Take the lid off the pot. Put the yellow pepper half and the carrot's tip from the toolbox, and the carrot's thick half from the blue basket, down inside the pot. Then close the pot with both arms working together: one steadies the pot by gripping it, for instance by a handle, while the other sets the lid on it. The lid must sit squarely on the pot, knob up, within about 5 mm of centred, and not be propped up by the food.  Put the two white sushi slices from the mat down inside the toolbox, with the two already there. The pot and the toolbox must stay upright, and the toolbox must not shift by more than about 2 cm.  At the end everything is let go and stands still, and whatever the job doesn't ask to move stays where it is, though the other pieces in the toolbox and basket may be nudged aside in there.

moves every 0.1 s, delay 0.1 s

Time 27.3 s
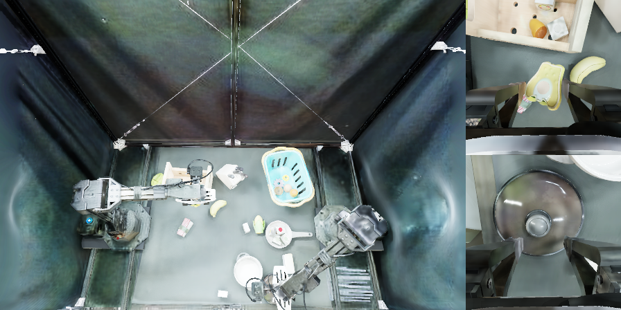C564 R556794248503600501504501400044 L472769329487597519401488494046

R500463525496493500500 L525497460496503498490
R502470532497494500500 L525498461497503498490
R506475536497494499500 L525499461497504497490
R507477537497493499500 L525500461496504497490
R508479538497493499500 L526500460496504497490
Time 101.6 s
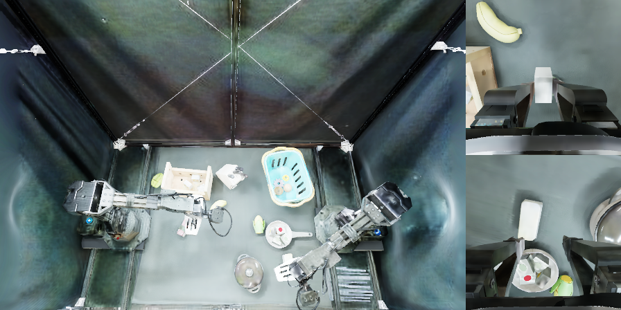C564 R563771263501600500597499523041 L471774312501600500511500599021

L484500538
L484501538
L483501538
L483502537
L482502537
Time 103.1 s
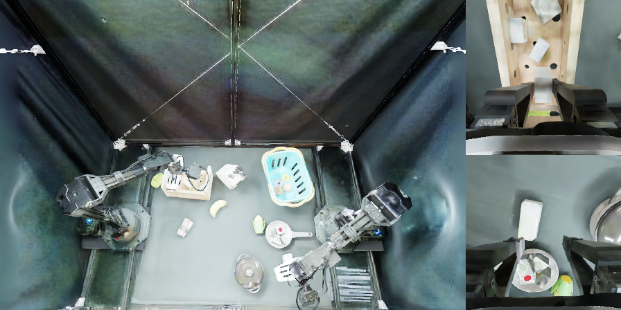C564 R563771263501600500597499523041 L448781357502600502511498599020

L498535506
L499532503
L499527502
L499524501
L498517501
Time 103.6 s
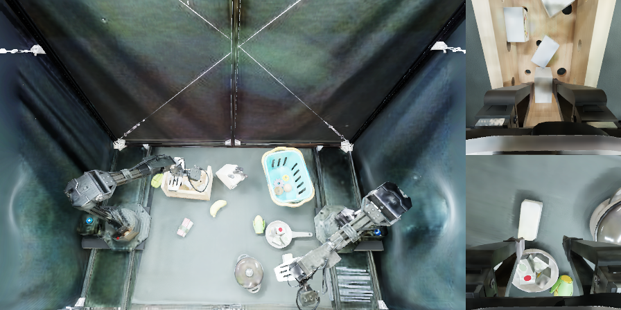C564 R563771263501600500597499523041 L448793359502600502511498599020

L498511501
L498507501
L498506501
L498506501
L498506501
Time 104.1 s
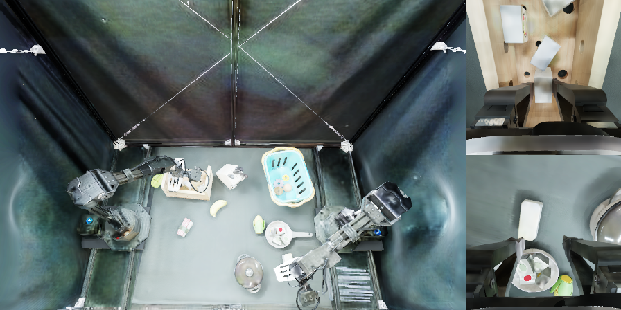C564 R563771263501600500597499523041 L448795359502600502511498599020

L499505501
L500503501
L501501501501500500514
L501500500501500500513
L501487500501500500510
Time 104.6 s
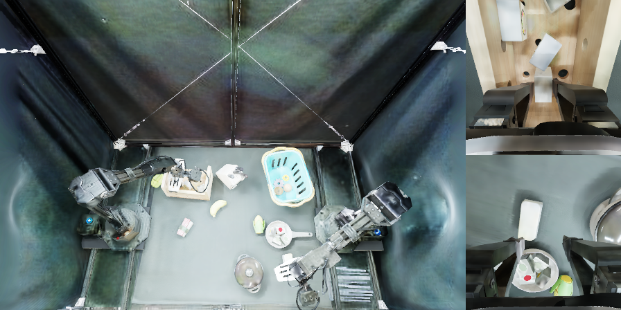C564 R563771263501600500597499523041 L447796360501600501511499599026

L500475499
L502464501
L503458502
L504456502500500498500
L504455502
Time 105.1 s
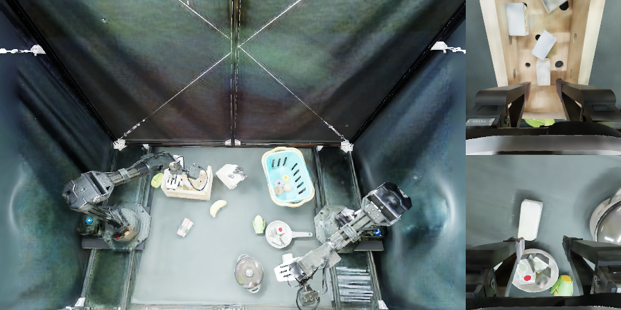C564 R563771263501600500597499523041 L446786359499600500511500599032

L504455502
L503455503
L503457502500500499500
L502459502
L502472502
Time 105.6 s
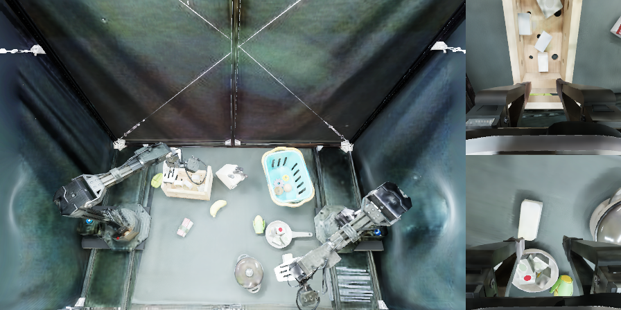C564 R563771263501600500597499523041 L447769359499600499511501599032

L502484502
L502491502
L502494502
L502494502
L502494502
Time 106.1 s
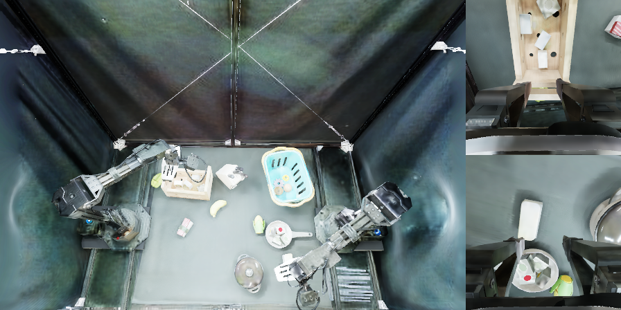C564 R563771263501600500597499523041 L447764359499600498511502599032

L502495501
L501497501
hold
hold
hold
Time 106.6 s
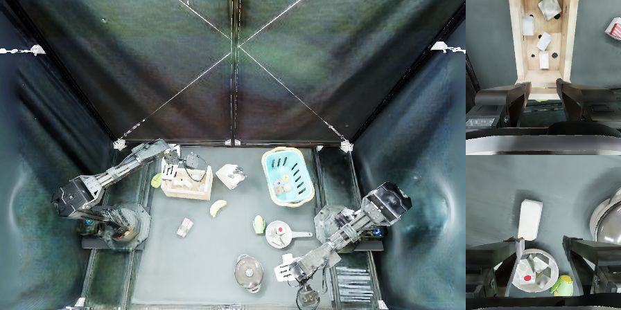C564 R563771263501600500597499523041 L447763360500600499511501599032

hold
hold
hold
hold
hold
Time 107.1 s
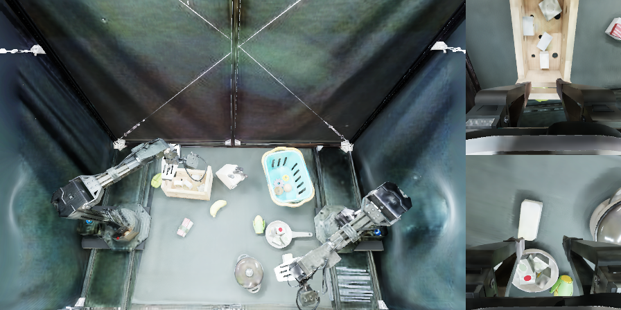C564 R563771263501600500597499523041 L447763360500600499511501599032

hold
hold
hold
hold
hold
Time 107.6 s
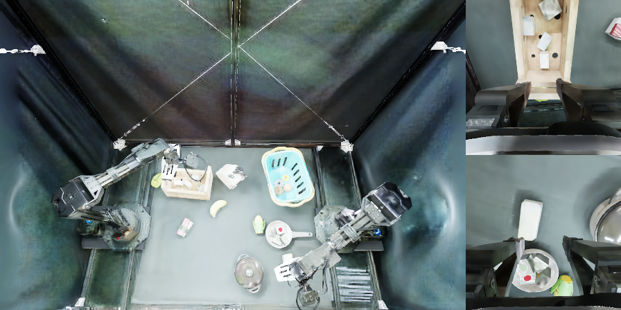C564 R563771263501600500597499523041 L447763360500600499511500599032

done
